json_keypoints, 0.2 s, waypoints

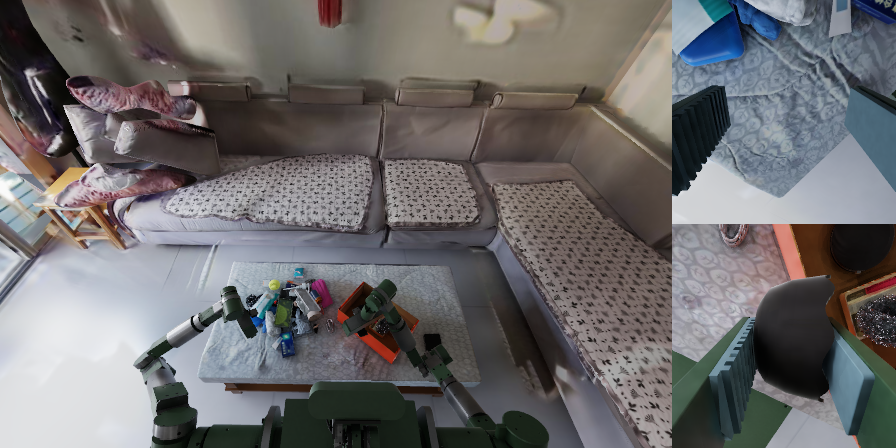R 415 -68 169, 16 7 -98, 50 -87 2, 33. L 416 363 150, 4 -3 -100, -80 -60 -1, 68. Camera -75 43 1275, 68 -1 -73, 1 -100 2
{"right": {"points": [395.4, -76.5, 287.6, 401.7, -45.3, 168.9, 428.1, -91.4, 170.0]}, "left": {"points": [412.0, 366.3, 269.9, 381.3, 336.9, 149.3, 451.6, 389.4, 150.6]}}

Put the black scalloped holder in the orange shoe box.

{"right": {"points": [392.0, -97.7, 287.7, 406.8, -71.6, 169.2, 420.8, -116.2, 170.3]}, "left": {"points": [412.2, 366.2, 269.9, 381.2, 336.5, 149.4, 452.3, 389.5, 150.6]}}
